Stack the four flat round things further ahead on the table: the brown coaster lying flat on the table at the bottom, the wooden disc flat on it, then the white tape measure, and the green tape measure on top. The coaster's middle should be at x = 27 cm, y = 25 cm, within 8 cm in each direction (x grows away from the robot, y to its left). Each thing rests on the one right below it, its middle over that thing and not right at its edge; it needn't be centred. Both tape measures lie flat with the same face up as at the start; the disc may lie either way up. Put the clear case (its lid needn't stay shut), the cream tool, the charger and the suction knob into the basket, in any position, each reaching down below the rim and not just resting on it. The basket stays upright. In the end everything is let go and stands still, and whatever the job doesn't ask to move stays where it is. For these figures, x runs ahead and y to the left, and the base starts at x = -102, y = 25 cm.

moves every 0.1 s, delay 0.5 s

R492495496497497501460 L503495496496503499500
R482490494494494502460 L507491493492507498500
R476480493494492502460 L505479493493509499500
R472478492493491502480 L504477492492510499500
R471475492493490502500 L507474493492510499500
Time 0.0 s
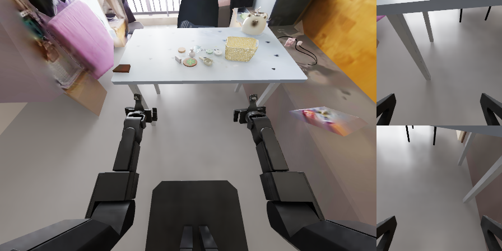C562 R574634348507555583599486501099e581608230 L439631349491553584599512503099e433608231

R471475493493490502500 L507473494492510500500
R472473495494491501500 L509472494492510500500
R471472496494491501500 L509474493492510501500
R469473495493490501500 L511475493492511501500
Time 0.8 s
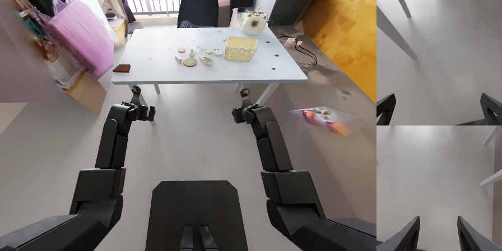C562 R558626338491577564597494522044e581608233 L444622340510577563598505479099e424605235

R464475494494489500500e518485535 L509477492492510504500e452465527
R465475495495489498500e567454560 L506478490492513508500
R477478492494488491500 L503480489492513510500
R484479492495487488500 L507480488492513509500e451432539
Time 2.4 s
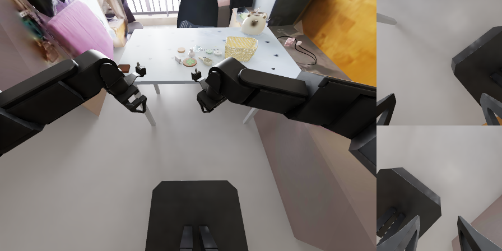C560 R513596326489599512574500567044e593552303 L444591327507599510578501437099e379544271

R464510496503496503500e469493511 L475500489500495499500
R465512495502496503500e468489511 L474500488499495499500
R467508499505495502500 L473498490500495499500e490479479
R465506501505497503500 L473496492501495499500e491479479
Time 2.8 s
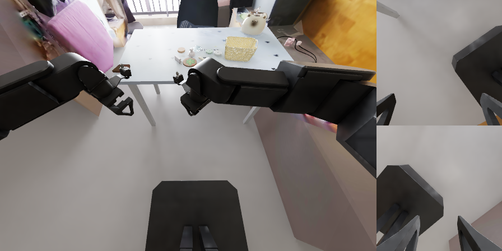C560 R500595323488599511568500573044e582547310 L432590324507599511582501442099e373535263

R466509497503496503500 L469497491500495501500
R477508496501497502500e479497504 L482500494499497500500
R482508497501498501500e482495503 L484501495499496500500
R482505501504498501500 L485502495500496499500
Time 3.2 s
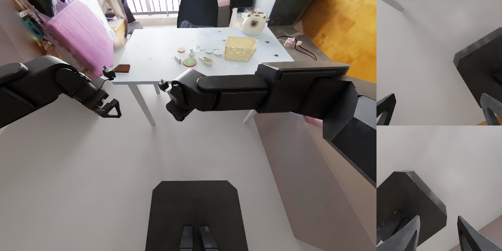C560 R487599320482598513564501577044e571546313 L422589321508599513586500448099e369529255

R477503501504498503500 L482502494499496500500
R482504498502498501500 L485501495499497500500
R486506498501498501500 L489501497
R487505498 L490501496499498499500
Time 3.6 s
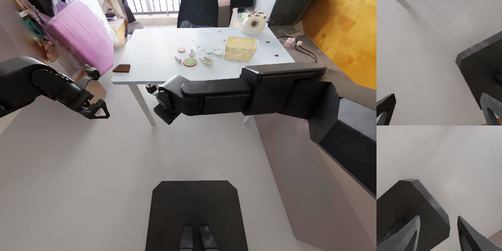C560 R477602319478596515561502579044e562548314 L414588318507599515588501452099e366523248

R489504498e489499501 L490501497499497499500
R488503498501498501500e489498501 L490501497
R488503498 L491501497500498499500
R488502500502499501500 L490500498500497500500
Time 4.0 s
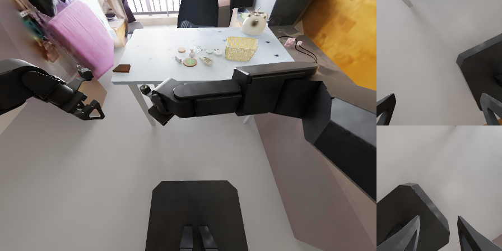C562 R473604315475595519561500579044e560549309 L411589313507598516589501454099e367522241

R489502499 L492500497
R492501498 L495500499
R495501499 L496501499
R496501499 L497501499
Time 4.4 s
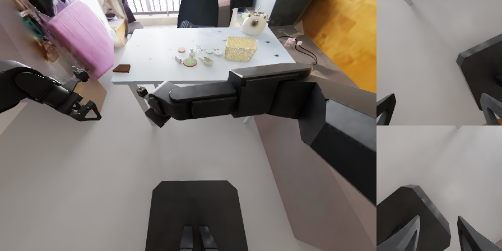C562 R470605314474595519560501580044e557549309 L409589312507598516590501456099e367521239

R496501499 L497501499
R496501500 L497501499
R498500500 L498500499
hold
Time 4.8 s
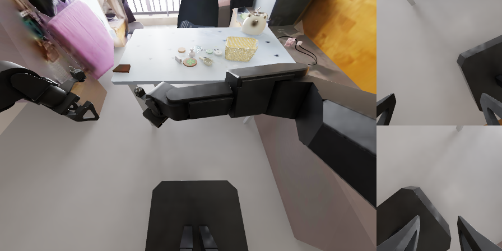C562 R468605314473594520559500580044e556549309 L407589311506598517590501457099e366520237

hold
hold
hold
B505502497
B510503495
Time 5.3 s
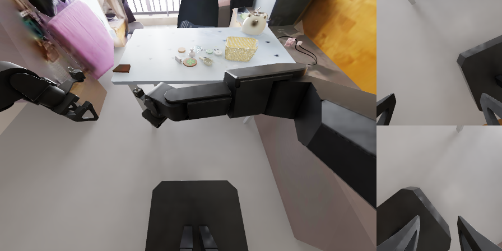C562 R467605314473594520559500581044e555549309 L406589311506598516591501458099e366520237

B514504494
B518506493
B519507493
B519507493
B519507493
B519507493
B519507493
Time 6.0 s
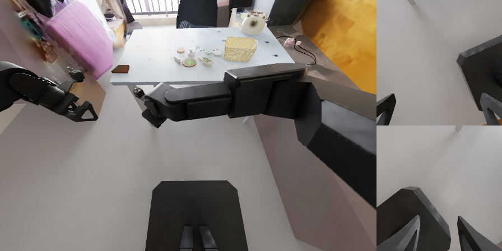C560 R470603316473594519558500581044e557547312 L409586312506598516591501459099e370517238

B519507493
B520507493
B520507493
B520507493
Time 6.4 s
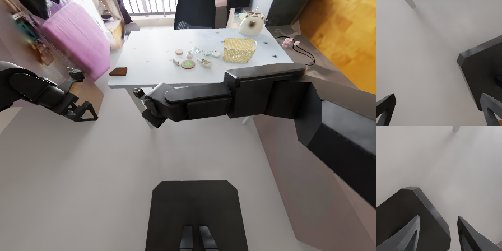C561 R467606316473594520559500581044e554550311 L405589312506598516591501458099e366521238

B519507494
B519507494
B519507493
B519507493
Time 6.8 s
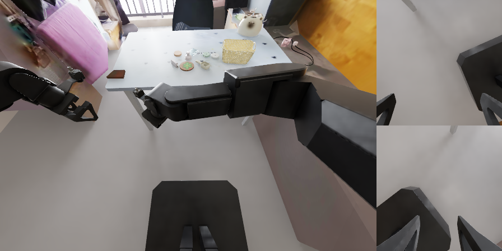C560 R467605318473594519558500581044e555549313 L406588314506598516591501459099e367519239

B519506493
B519506493
B519506493
B519507493
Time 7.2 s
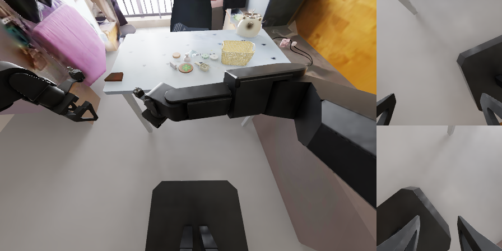C561 R465605313473594520559500581044e552549309 L403588310506598516591501459099e364520235

B519507493
B519507493
B519507493
B519507493
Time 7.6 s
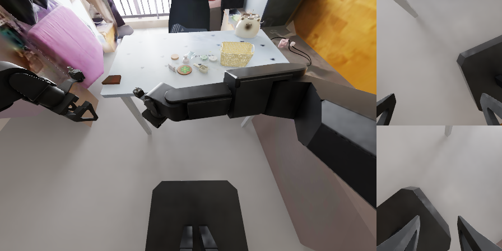C560 R468603317473594520559500581044e556547312 L407586314506598516591501458099e367517240

B519507493
B519507493
B519507493
B519507493
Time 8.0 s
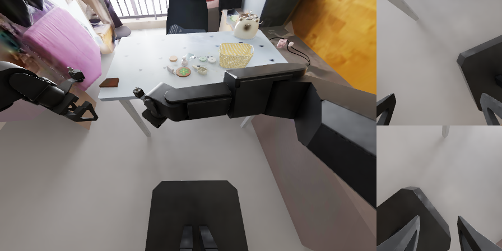C559 R469604320473594520559500581044e556548315 L408587316506598516591501458099e368518242

B519507493
B519507493
B519507493
B519507493
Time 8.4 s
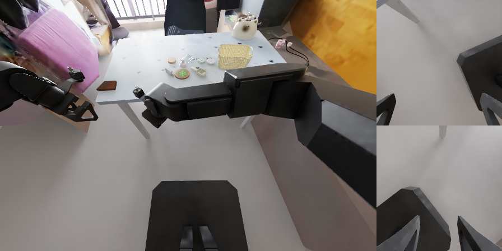C560 R467604318473594520559500580044e554548313 L406587315507598516591501458099e366518241

B519507493
B520507493
B520507493
B520507493
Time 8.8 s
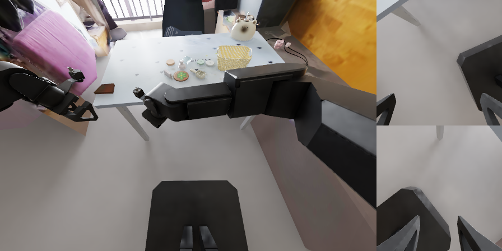C560 R468602317473594520558500581044e556546312 L407585313506598516591501459099e368516239

B519507493
B519507493
B519507493
B519507493
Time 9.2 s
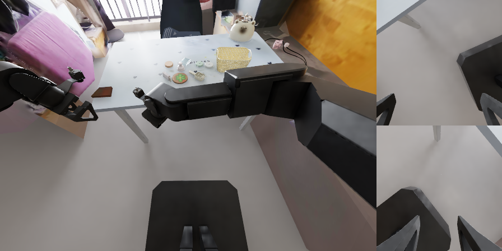C560 R467604317473594520559500581044e554548312 L405587314506598516591501458099e366519239

B519507493
B519507493
B519507494
B519507494
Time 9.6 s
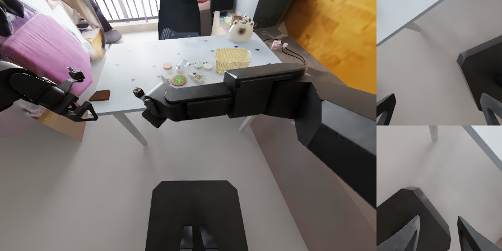C560 R469603318473594519558500582044e556547314 L407586314506598516592501460099e369518239

B519507493
B519507493
B519507493
B519507493
